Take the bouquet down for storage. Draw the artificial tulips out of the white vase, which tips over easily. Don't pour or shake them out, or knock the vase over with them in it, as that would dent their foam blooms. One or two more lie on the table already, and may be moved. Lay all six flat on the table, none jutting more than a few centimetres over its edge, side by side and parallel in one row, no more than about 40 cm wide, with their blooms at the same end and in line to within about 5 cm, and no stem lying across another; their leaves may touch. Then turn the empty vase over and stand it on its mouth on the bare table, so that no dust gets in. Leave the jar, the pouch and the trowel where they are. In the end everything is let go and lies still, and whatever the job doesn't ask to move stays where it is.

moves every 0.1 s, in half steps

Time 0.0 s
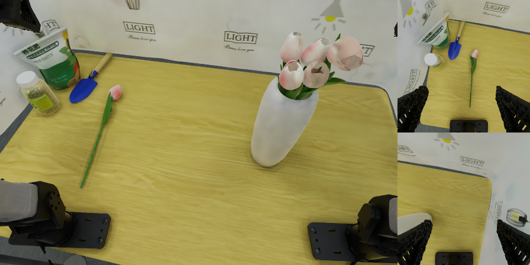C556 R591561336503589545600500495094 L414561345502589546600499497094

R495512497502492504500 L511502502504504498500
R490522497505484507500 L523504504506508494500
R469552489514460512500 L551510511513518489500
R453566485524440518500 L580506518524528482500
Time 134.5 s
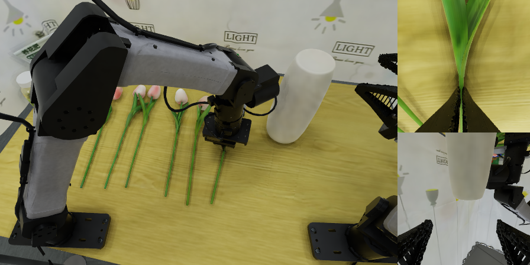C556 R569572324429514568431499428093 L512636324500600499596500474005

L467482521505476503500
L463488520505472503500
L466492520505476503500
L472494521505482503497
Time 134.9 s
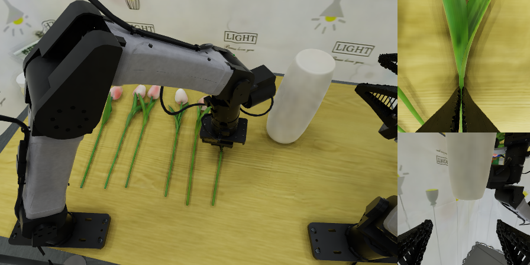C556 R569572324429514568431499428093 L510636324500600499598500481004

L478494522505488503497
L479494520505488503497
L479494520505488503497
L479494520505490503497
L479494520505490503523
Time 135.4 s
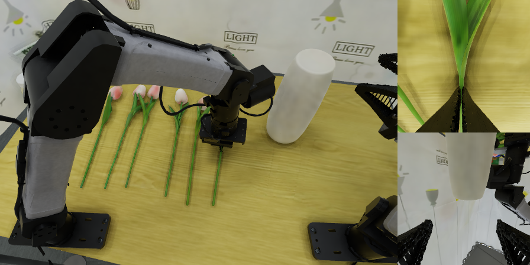C556 R569572324429514568431499428093 L510636324500600499598500482007

L479494520505490503523
L479494520505492503517
L473494519505492507500
L473494519505494507500
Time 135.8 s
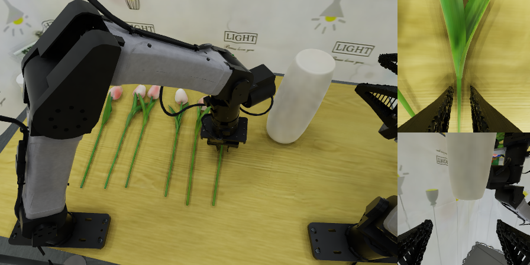C556 R569572324429514568431499428093 L511636324501600500599499484026

L473494519505494507500
L473494519505494507500
L473494519505494507500
L473476519505494507500
L473458519505496507500
L473410519505496507500
L473362519505496507500
L455324518513496505516
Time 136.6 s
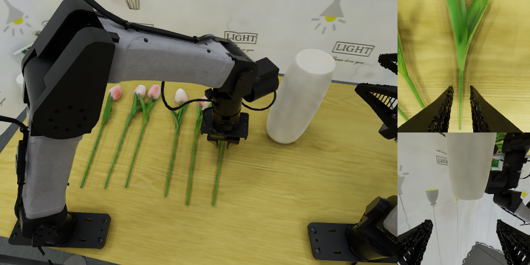C556 R569572324429514568431499428093 L511629325500600499599500484030

L426310513521498507516
L382316501531500511538
L365326503539502513531
L356340505545502510538
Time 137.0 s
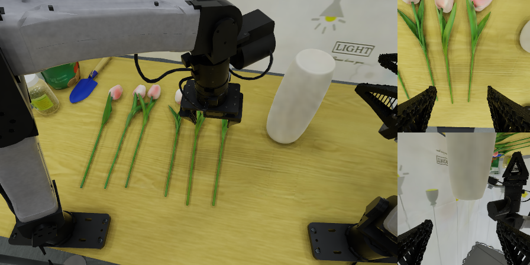C556 R569572324429514568431499428093 L501604324502599511599500485077

L352352505548502509523
L359362504547500506512
L369364508547500502500
L385380508541498501500
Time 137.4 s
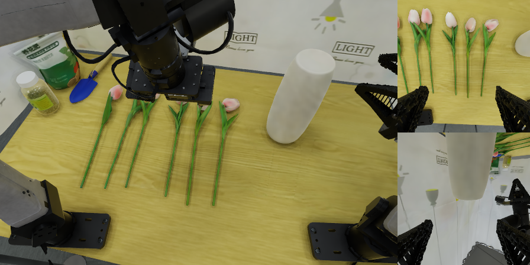C556 R569572324429514568431499428093 L485584323506595531599498486094

L398398506536498502500
L418426506527498506500
L433446508521498507500
L448460510517500507500
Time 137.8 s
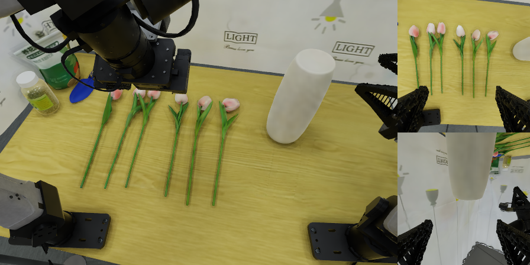C556 R569572324429514568431499428093 L477576322507592539599498486094

L458464508515500506500
L463466509513500505500
L465468510513500505500
L466468511514500504500
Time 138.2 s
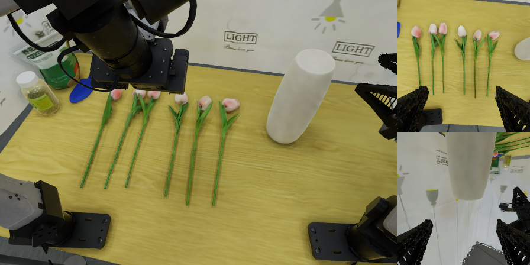C556 R569572324429514568431499428093 L477575322506592540599499486094

L466468511514500504500
L466468511514500504500
L466468511512500503500
L467468509512500503500
L467468509512500503500
L468468507512500503500
L467468509512500503500
L467468509512500503500
L467468509512500503500
L468468507512500503500
L468468507512500503500
L473472507512500503500
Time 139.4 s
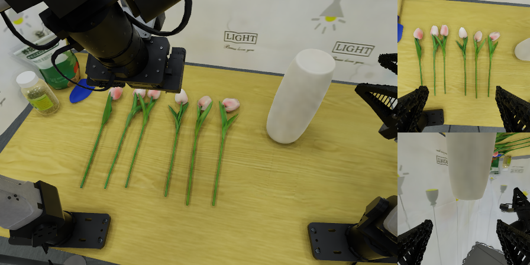C556 R569572324429514568431499428093 L475574322506591541599500486094

L476476509510498503500
L479478509510498503500
L480478507508500502500
L482478508508500502500
L482478508509500501500
L482478508509500501500
L482478508509498501500
L482478508509498501500
L482478508509498501500
L482478508509498501500
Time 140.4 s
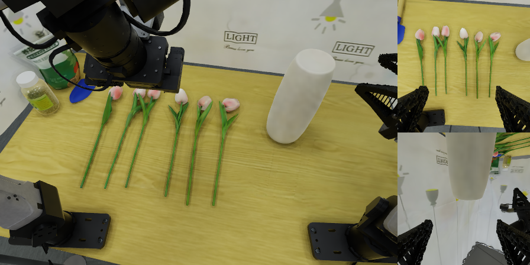C556 R569572324429514568431499428093 L475574322506591542599501485094

L482478508509498501500
L483480506506500501500
L488484505
L494490506
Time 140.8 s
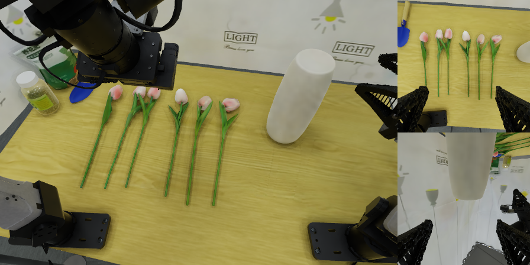C556 R569572324429514568431499428093 L473572323505590544599501486094

L498494503
L498494503
L500494504
L500494504
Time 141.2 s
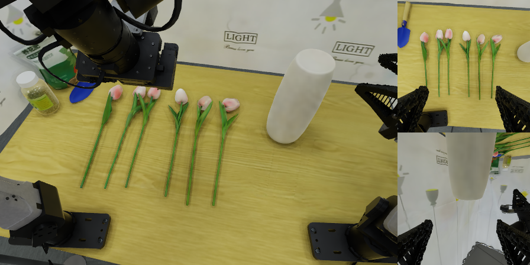C556 R569572324429514568431499428093 L473572323505590544599502485094

done
